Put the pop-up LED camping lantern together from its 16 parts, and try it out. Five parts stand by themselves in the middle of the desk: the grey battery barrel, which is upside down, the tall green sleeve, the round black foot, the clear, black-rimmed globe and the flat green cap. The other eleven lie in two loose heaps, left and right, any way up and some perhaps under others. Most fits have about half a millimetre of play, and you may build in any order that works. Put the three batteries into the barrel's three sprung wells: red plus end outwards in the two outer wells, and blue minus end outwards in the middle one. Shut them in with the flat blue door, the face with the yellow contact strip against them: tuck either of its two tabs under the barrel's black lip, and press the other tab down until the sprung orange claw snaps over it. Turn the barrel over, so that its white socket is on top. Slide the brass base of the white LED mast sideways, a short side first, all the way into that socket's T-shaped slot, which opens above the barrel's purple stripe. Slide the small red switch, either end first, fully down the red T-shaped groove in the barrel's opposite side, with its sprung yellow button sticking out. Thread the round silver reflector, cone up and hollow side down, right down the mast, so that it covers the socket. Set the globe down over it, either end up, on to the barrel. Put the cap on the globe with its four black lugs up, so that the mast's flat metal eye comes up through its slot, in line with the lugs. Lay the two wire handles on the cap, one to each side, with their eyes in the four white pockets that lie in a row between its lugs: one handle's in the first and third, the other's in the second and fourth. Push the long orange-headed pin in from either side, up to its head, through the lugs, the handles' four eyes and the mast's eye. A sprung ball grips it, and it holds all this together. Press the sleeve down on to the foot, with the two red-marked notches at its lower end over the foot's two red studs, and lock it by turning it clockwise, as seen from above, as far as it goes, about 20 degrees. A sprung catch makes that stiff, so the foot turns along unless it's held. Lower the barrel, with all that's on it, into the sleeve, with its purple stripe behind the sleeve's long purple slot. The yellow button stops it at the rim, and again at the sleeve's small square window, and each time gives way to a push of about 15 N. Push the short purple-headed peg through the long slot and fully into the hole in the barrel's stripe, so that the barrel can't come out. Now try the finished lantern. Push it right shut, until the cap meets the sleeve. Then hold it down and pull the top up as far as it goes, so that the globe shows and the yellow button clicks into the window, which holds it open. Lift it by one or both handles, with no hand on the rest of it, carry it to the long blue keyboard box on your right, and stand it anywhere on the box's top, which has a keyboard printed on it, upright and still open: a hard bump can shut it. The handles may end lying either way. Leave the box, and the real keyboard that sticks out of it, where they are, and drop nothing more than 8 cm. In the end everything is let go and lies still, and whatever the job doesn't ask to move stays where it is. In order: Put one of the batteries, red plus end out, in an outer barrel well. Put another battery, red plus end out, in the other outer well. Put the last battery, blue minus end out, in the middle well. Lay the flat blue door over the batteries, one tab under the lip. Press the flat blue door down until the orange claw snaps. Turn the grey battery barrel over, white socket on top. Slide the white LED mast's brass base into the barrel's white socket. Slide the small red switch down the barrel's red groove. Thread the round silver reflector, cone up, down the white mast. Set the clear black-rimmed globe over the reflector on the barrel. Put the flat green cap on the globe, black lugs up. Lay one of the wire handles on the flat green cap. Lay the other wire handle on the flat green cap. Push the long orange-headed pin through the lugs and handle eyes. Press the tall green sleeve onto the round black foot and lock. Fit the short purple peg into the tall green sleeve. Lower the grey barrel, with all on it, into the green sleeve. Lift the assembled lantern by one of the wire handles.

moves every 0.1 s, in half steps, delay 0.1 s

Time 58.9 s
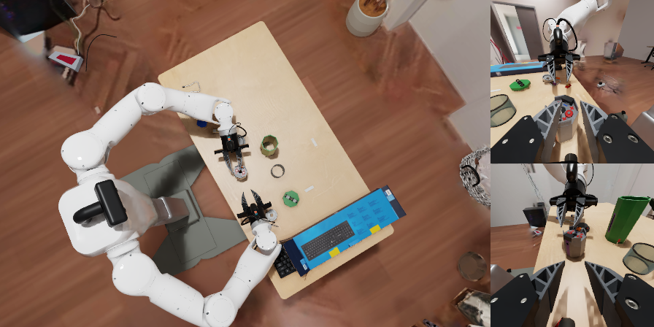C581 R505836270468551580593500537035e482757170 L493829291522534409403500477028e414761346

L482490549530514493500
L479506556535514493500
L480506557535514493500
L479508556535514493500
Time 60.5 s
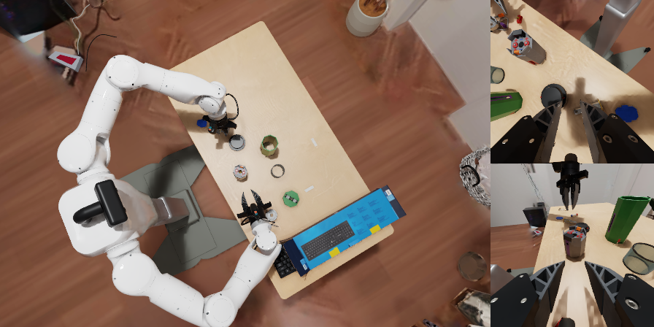C581 R505836270468551580593500537035e482757170 L476833333508595470406517530029e401735358

L479506552533516492500e470494510
L476506553533514492500e468498511
L477508551533514492500
L478506549533514492500
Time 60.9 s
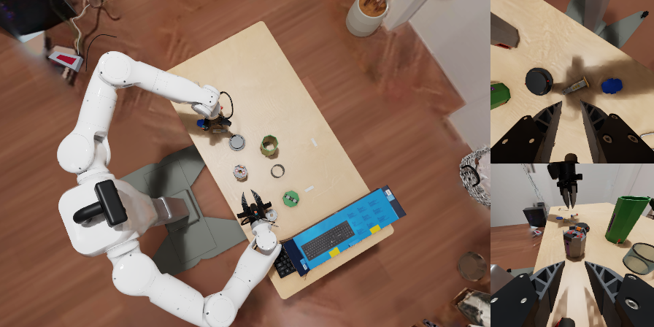C581 R505836270468551580593500537035e482757170 L472835345512599494411513544029e396733359

L477506551532514494500
L477506547531514496500
L480506539527512496500
L485506530521510495500
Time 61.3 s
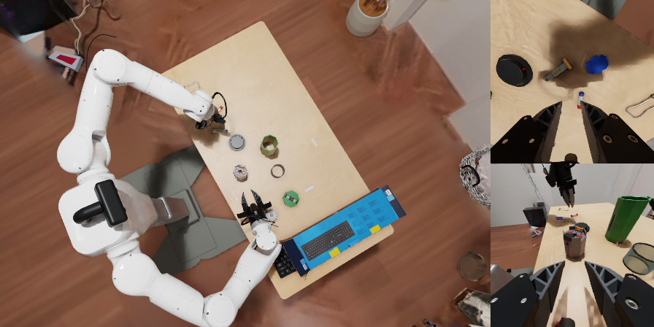C581 R505836270468551580593500537035e482757170 L468836355516597516417505555029e392731360

L491512522513506496500
L494516513507502499500
L496516509504502500500
L498516508
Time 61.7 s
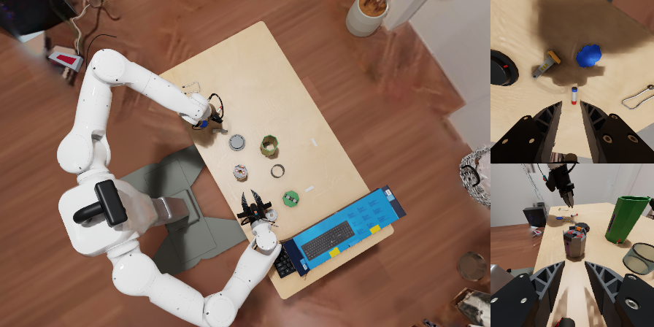C581 R505836270468551580593500537035e482757170 L466838358519595523419502558029e391732360

L497516510504502500500
L497514510
L496514507504502500500e497514501
L499510506e496512503
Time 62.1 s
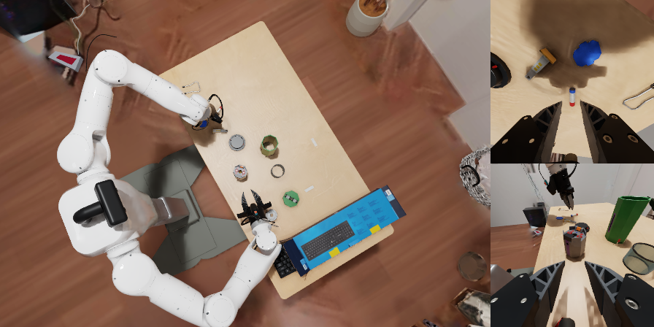C581 R505836270468551580593500537035e482757170 L466841360520595526420500560029e391733360

L497506501
hold
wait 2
L502514505
L504528506
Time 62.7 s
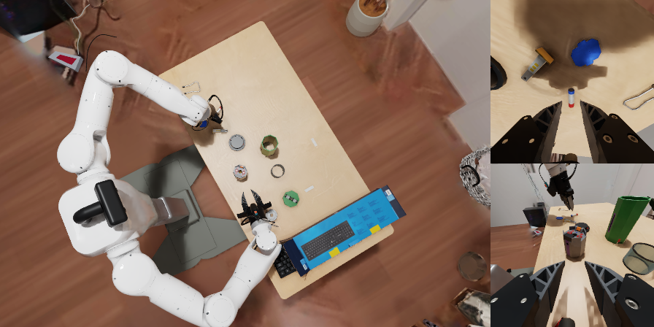C581 R505836270468551580593500537035e482757170 L466842361520594526420500560029e391734360

L502528505
L500522504
L501520503
L501520503
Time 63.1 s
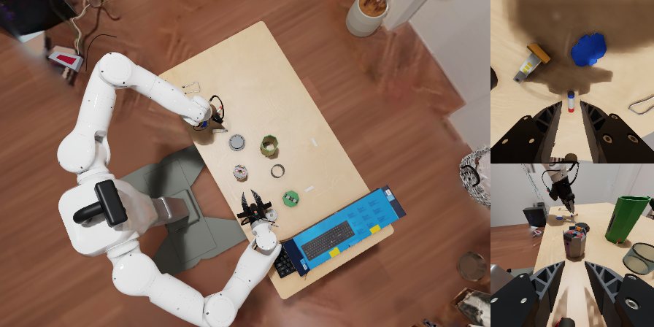C581 R505836270468551580593500537035e482757170 L467847362520594526420500560029e393736360

L499514502
L499514502
L502514501
L501516503
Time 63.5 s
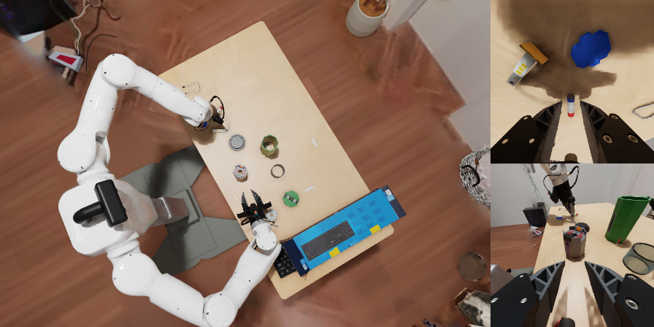C581 R505836270468551580593500537035e482757170 L467849362520594526420500560029e395738360

L501512503
L499508502
hold
hold
